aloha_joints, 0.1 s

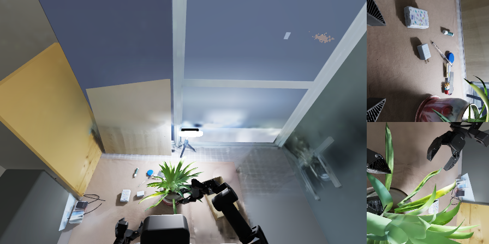R joints -14 -40 21 -119 -8 31 75, 368 -44 203, -9 81 -58, 99 11 0, 39. L joints 60 17 3 -144 10 24 3, 266 231 94, 81 -10 -57, -14 -99 -3, 108. Camera -44 -51 1292, 70 0 -72, 2 -100 3
[1.041, 0.289, 0.055, -2.508, 0.179, 0.425, 0.053, 1.00, -0.244, -0.691, 0.365, -2.077, -0.142, 0.549, 1.311, 0.36]

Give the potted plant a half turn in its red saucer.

[1.041, 0.289, 0.055, -2.508, 0.179, 0.425, 0.053, 1.00, -0.291, -0.669, 0.414, -2.025, -0.127, 0.510, 1.344, 0.35]
